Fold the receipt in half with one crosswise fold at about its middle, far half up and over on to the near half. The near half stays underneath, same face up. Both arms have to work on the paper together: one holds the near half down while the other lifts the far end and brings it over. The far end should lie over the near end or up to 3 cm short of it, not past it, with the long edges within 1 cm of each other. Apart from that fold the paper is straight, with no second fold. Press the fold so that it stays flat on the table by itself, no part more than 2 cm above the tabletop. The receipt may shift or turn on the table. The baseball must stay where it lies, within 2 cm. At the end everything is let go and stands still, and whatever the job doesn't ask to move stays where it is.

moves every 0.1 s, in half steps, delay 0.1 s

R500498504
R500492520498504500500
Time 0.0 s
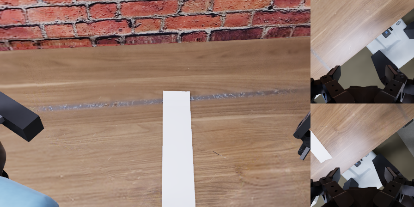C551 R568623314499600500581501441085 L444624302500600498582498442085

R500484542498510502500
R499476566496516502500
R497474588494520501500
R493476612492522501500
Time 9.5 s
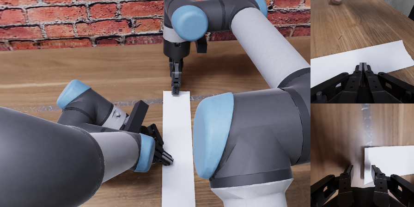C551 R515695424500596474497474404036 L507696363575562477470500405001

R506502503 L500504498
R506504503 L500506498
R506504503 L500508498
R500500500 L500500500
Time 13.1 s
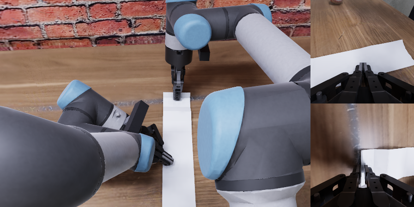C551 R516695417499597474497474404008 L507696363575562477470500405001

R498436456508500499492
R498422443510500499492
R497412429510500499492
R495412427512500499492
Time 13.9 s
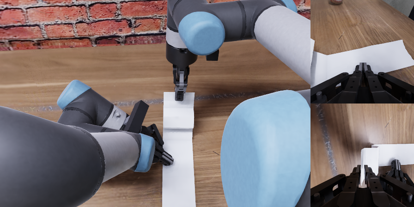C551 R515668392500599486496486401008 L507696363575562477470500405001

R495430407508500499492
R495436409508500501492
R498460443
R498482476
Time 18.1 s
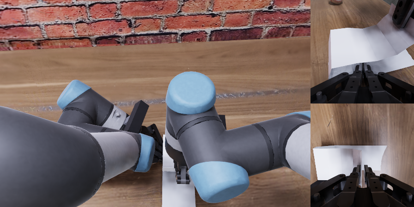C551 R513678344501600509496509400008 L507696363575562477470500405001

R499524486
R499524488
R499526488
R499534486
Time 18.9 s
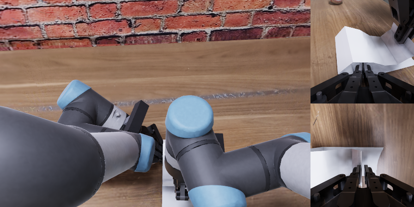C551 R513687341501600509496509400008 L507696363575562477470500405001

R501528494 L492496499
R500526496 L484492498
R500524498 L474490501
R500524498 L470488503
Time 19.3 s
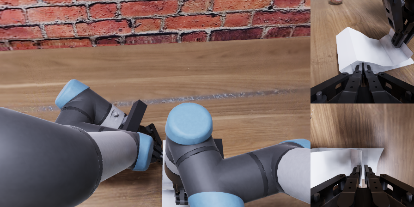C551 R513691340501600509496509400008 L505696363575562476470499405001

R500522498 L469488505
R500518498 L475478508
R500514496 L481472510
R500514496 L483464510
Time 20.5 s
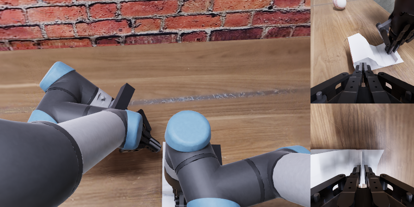C551 R513695340501600509496509400008 L500685367575562476470499404001

L525474511
L527482511
L531490509
L537494508
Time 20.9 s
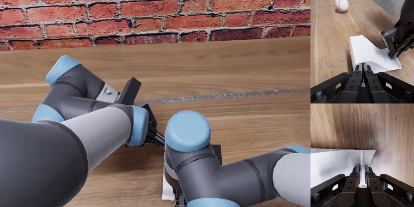C551 R513695340501600509496509400010 L504682369575562476471499404001

L534496505
L528506505
L523514506
L521520506
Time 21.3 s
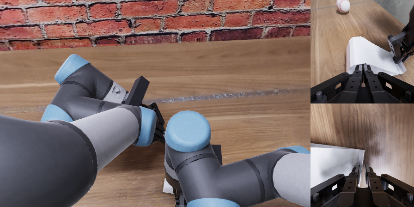C551 R513695340501600509496509400009 L508684370575562477471499404001

R498502500500498502491 L519518508
R498502500500498502491 L516514506
R498500500500498500491 L512512505
L510512505
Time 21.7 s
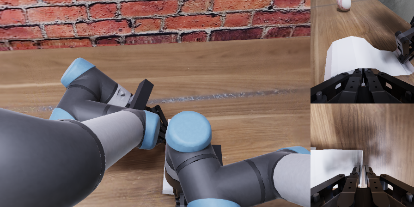C551 R513695340501600509496509400009 L510687371575562477471499404001

L508514505
L508514505
L508512503
L508510505
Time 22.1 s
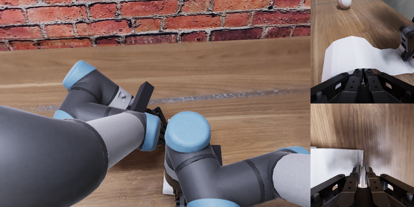C551 R513695340501600509497509400010 L510690372575562477471499404001

L506508505
L506506505
L506504503
L506504503
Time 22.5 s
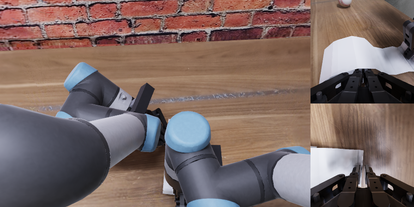C551 R513695340501600509497509400010 L510692372575562477471499404001

L506504503
L506504505
L506504505
L506504503
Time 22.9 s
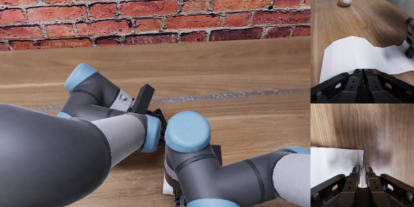C551 R513695340501600509497509400010 L511693373575562477471499404001

L504504502
L504502502
L504502502
L504502502
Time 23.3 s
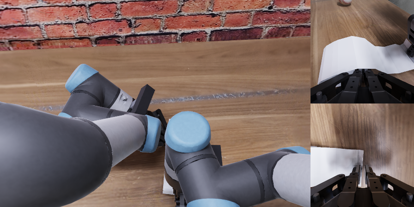C551 R513695340501600509497509400010 L511694373575562477471499404001

L504502502
L504502502
L504502502
L504504502
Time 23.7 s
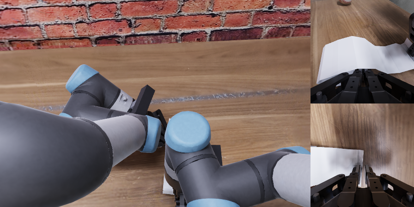C551 R513695340501600509497509400010 L511695374575562476471499404001

L504504502
L504502502
L504500502
hold
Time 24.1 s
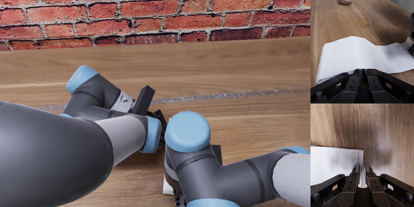C551 R513695340501600509497509400010 L511695374575562477471500404001

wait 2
R498500498494500501540
R498500496488500501540 L502502500
R499500494484500502540 L502504500
R499502494484500500530 L502504500
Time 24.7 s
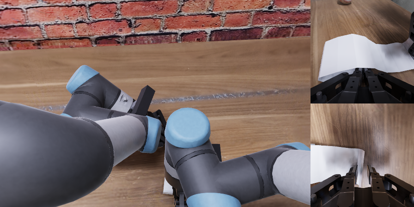C551 R513695339501600503497503400033 L511696374575562476470499404001

R501506494484500500517
R503508494484502500505
R503506486490502501500
R502502482
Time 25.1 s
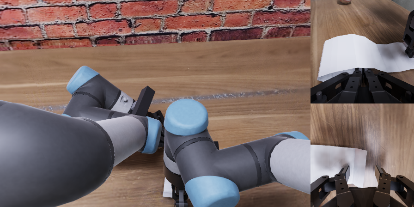C551 R513697337500600493497493400050 L511696374575562476470500404001

R502502478
R501500488
R501498488
R501498488
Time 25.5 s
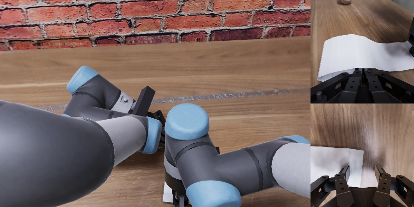C551 R513697334500600493497493400050 L511696374575562476470500405001

R502498484
R502498484
R499496486
R501496492
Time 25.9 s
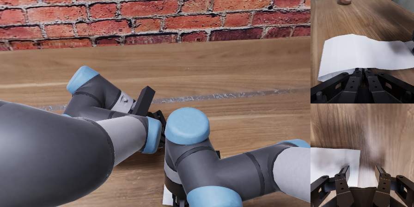C551 R513697331500600493497493400050 L511696374575562476470500405001

R499482486 L500482500
R500466476 L500464500
R500470478 L500466500
R501486490 L502482500
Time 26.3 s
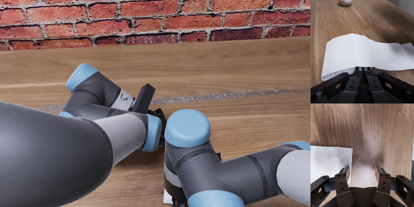C551 R512693328500600493497493400050 L511692374575562476470499405001

L502494500
L500494500
L500494500
L500494500
L500496500
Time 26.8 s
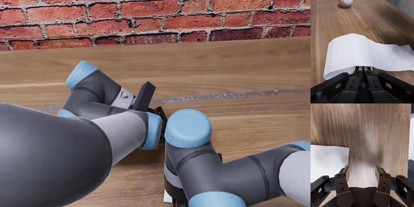C551 R512693328500600493496493400050 L511692374575562476470500405001

hold
R504462502500500500535 L488464501502500500540
R506426505500500500535 L478430502502500500540
R513392515500500500534 L458400502502500500540
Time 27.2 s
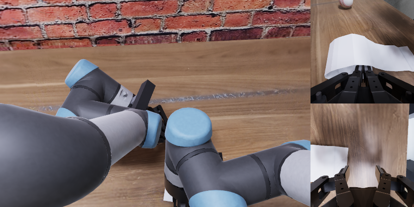C551 R513687328500600493496493400064 L510686374575562477470500405014

R520388524500500500522 L443398502500500500540
R529386535500500500509 L429398503500500500540
R532388537 L423400504500500500540
R532400539 L427410505500500500536
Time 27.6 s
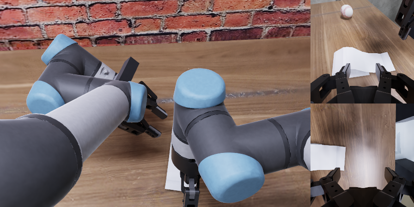C551 R517667333500600492496492400085 L499668374575562476470500405060

R530412537 L433420505502500500525
R520448524 L459452504502500500513
R511476511 L480480502
R502498502
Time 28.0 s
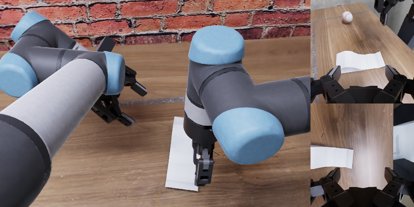C551 R521656337500600492496492400085 L491658375575562477470500405085

R502498504
R502498504
hold
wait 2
R498510502504500500460 L508508497500500500460
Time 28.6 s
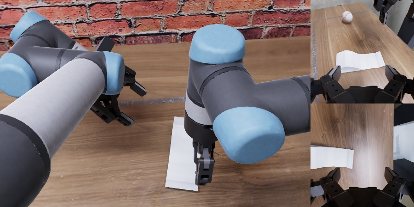C551 R521656337500600493496493400085 L490658375575562477470500405085

R496520504508502499460 L515516491500502500460
R491528505510502499460 L521524486500504500460
R492528503510502499468 L521526486498504500460
R490528503510502499484 L522530484498504500460
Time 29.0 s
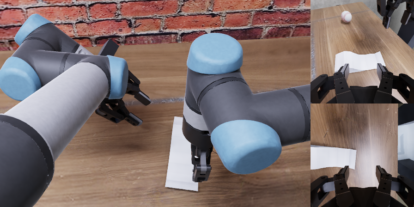C551 R520660338500600498495498400043 L493660373575562476468501405041

R490528501512502499493 L522530484498504500460
R490528503510502499500 L524532484498504500473
R492524499508502499500 L519526488498504500487
R492524501508502499500 L517528488
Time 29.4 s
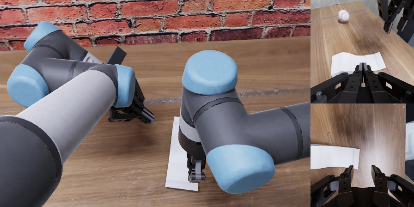C551 R519664339501600505494505400036 L496664371574562474466501406001

R492526499508502499500 L518530486498504500500
R492530501510502499500 L522536484
R492530499510502499500 L522536484498504500499
R492530501510502499500 L522536484498504500499
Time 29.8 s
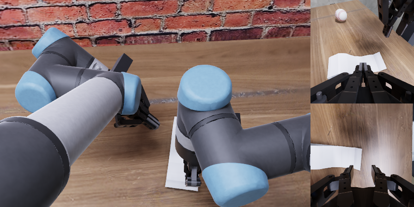C551 R517668340502599512492512401036 L499668370574562473465502406001

R492530501510502499500 L522536484
R492532501510502499500 L522536484496504500499
R494522497508502499500 L515526487
R494522497506502499500 L513526487498504502499
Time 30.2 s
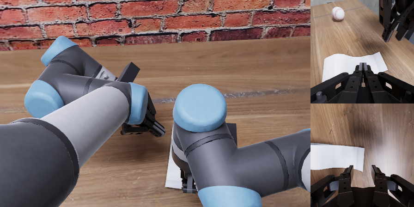C551 R516673341502598518491518402036 L502673368573561471463501407001

R494522499508502499500 L515530487
R492530499510502499500 L518538486498504500499
R494530499510502499500 L518538486496504500499
R494530499510502499500 L518538486498506500499
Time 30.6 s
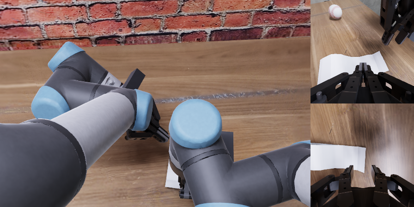C551 R516677341503597524490524403036 L505677366573562470461502408001

R494530499510502499500 L518536484
R492528499510502499500 L516536485
R494524497508502499500 L513530487496502500499
R496522498506502499500 L511530489496504500499
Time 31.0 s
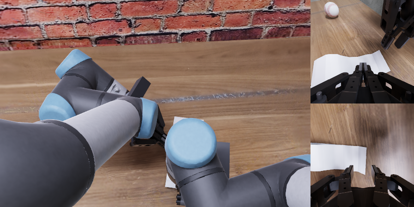C551 R515682342504595530488530405036 L507681365572562469459502409001

R498520496506502499500 L509528491
R496520498506502499500 L507528493
R496518496 L507526493498502502499
R496518498504500500500 L507526493
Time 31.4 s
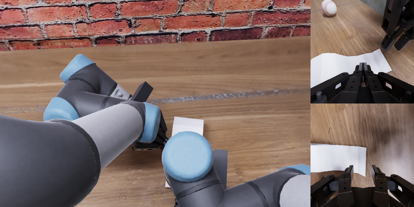C551 R514685342506594534487534407036 L508685364572562467458501409001

R498516496504500500500 L507524493498504502499
R498516498506500501500 L505522494
R498514496 L505520492
R498512496504500498500 L505520494
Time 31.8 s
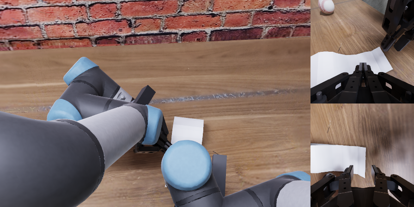C551 R514687342505593537487537408036 L509687364571562466456501410001

R498510496 L505520492
R498510496504502498500 L505518494
R498510496 L505516494498502500499
R498510496 L503516494
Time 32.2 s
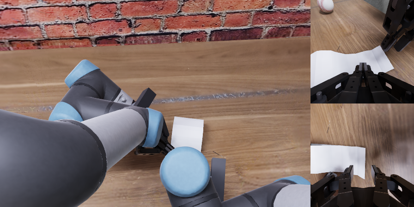C551 R514688342506592539487539409036 L509689364571562466456501410001

R498510498 L503516494
R498508498502500500500 L505514494
R498508496 L505514494
R498508496 L505514494
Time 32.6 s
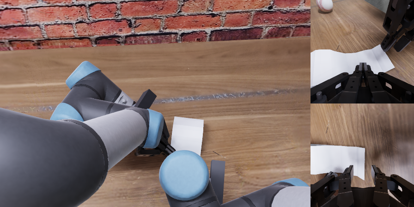C551 R514689342507592540486540409036 L509690364571562466456501410001

R496508496 L503514492
R496508498502500500500 L503514492
R498506498 L503514492498502500499
R498506498 L505516494
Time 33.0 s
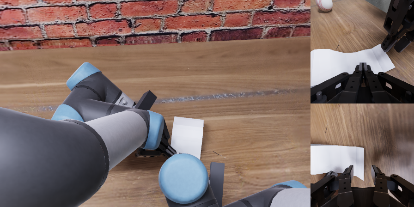C551 R514690342506591541486541410036 L509691363571562466455501411001

R498506496502500500500 L505514494
R498508496 L505514494
R498508496 L505512494
R498506498 L503512494
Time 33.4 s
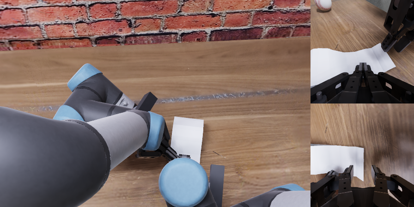C551 R514691342506591541486542410036 L510692363571562465455502411001

R498504496 L503510494
L503508494
L503508494
L503508494
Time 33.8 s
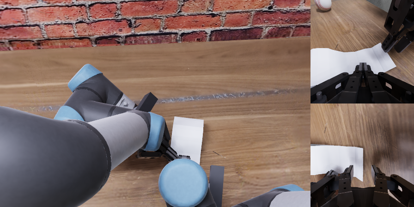C551 R514691342506591541486542410036 L510692363571562465455501411001

L500506496
L500504498
hold
hold
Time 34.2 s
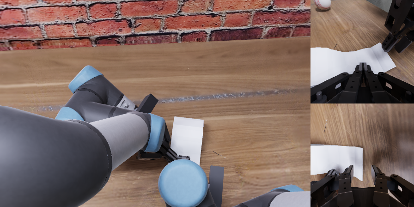C551 R514691342506591541486542410036 L510693363570562465455501411001

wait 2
L500502498
R500502502 L500504498
R500504502 L500506500
R500504502 L500506500
L500506502
R502502502 L500504502
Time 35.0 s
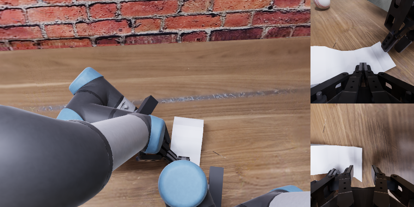C551 R514692342506591541486542410036 L510694362570562464455500411001

L500504502
R500504502 L500504502
L500506502
R500504502 L500506502
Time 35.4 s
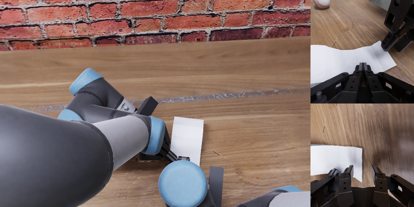C551 R514693342506591541486542410036 L510695362570561464455500411001

hold
R502502502 L500502502
R502502502 L500502502
R502504502 L500504502
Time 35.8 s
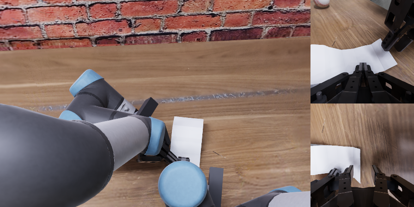C551 R514693342506591541486542410036 L510696362570561464455500411001

R500504502 L500506502
R500504502 L500506500
R500500500 L500500500
R500500500
